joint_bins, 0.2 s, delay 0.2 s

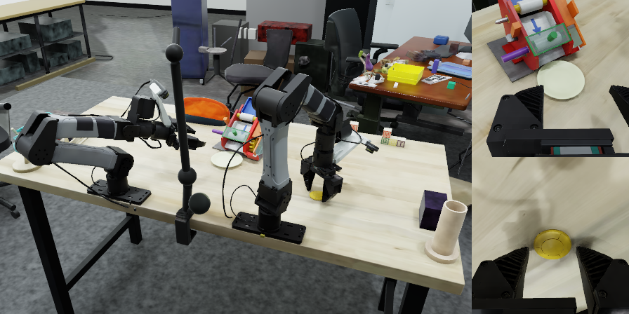R joints -25 85 48 -53 0 14, 208 -345 15, 1 0 -100, -63 -78 -1, 65. L joints -25 28 9 -1 19 6, 227 78 131, 68 -66 -32, -70 -72 2, 93. Camera -879 -484 740, 81 31 -49, 36 -93 0

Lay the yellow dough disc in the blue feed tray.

129 128 128 128 130 129 155 128 128 128 128 128 128 255
